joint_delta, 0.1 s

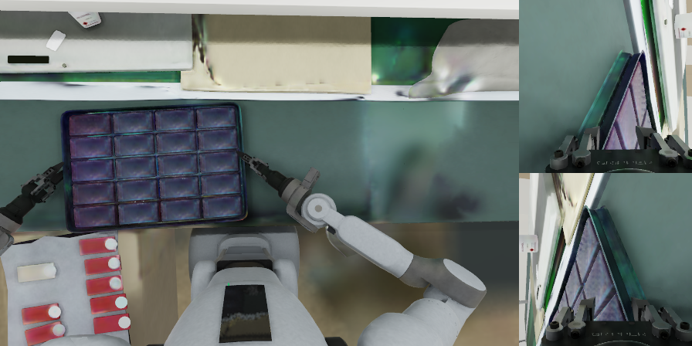R joints -60 41 -30 108 120 3 4, 370 6 39, 56 71 -43, -27 -33 -90, 41. L joints 107 -10 -6 -62 -135 32 59, 336 546 44, 75 -51 -43, 35 -24 91, 41. Camera 291 0 950, 3 -5 -100, -1 -100 5

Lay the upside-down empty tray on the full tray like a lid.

R513469507487513438474501 L478482501536526524511501
